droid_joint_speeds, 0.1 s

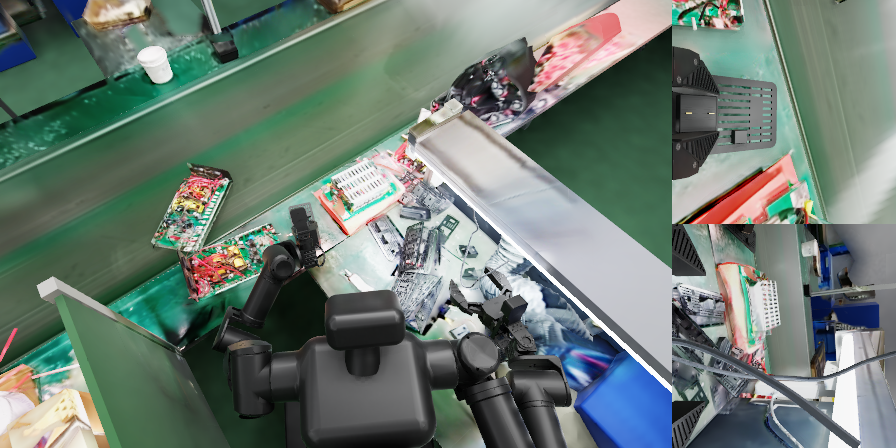R joints 88 -7 -53 -159 -52 -2 26, 265 -334 235, 93 27 -26, 27 -96 -4, 108. L joints -26 23 -27 -110 81 49 77, 561 129 62, 70 11 -71, 16 -99 0, 35. Camera -132 48 1278, 49 -2 -87, -9 -100 -2

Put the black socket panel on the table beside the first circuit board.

[0.00, 0.00, 0.00, 0.00, 0.00, 0.00, 0.00, 0.00, -0.06, -0.05, 0.00, 0.24, -0.03, -0.04, -0.09, 1.00]
